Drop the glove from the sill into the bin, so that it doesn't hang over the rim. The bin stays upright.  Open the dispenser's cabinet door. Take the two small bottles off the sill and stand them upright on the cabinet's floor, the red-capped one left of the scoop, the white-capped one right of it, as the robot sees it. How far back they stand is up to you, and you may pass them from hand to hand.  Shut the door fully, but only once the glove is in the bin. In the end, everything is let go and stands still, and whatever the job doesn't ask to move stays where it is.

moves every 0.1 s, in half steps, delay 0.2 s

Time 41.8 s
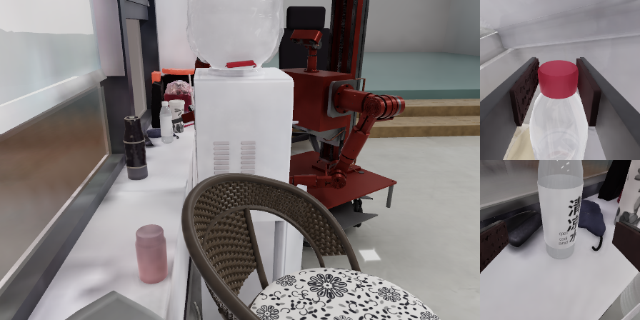C520 R423610700423534553557500582090e452548707 L525690529488539409470411466030e598641588

L457434456453530456490e498498503
L458438466454528454490e501500503
L458442476455526453490e501500503
L460450488457522456490e501500503
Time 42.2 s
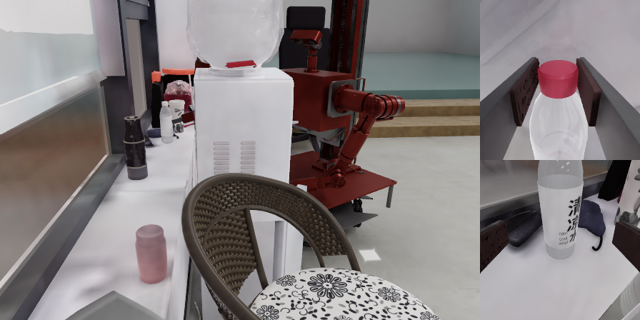C520 R423610700423534553557500582090e452548707 L516676519474512404437423507030e597641588

L462458496462518460490e498498503
L466468501469516464490e499498502
L472476503473512472490e501500503
L481484504480508479490e497498501
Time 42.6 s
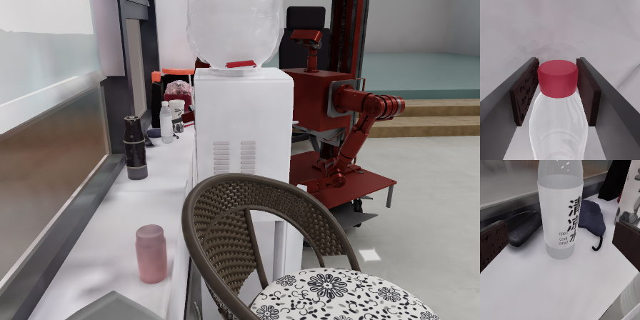C520 R423610700423534553557500582090e452548707 L507667517461496408420452536030e597640589

L488490504489504488490e500500500
L496496502495502497490e500500500
hold
hold
